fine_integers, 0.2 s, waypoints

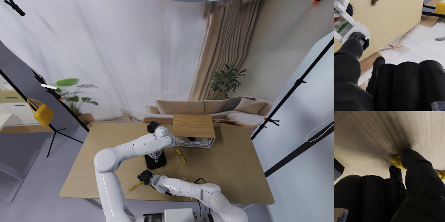R 348 209 11, -23 43 -87, -87 -50 -1, 15, tips 6 -133 204, 13 -149 194, -20 -127 106, -7 -125 94, 13 -116 90. L 553 122 368, 1 24 -97, 95 30 9, 35, tips -21 131 208, -2 172 203, -19 130 105, -5 128 94, 12 123 87. Camera -52 61 1270, 67 -4 -74, -5 -100 1
34787,20863,1127,-24349,14073,6237,1452,567,-13269,20404,1309,-14896,19357,-2023,-12740,10634,-663,-12514,9434,1346,-11602,8975,55330,12152,36751,-17539,-24319,-3059,3469,-2057,13080,20772,-196,17190,20335,-1918,12979,10529,-456,12844,9394,1197,12256,8749

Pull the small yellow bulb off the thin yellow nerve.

34677,20964,1129,-24373,14071,6236,402,567,-13269,20404,1333,-14803,19289,-2024,-12741,10634,-664,-12514,9434,1345,-11603,8974,55329,12152,36750,-17549,-24321,-3060,3764,-2024,13095,20767,-175,17154,20319,-1919,12980,10529,-456,12844,9394,1196,12257,8749
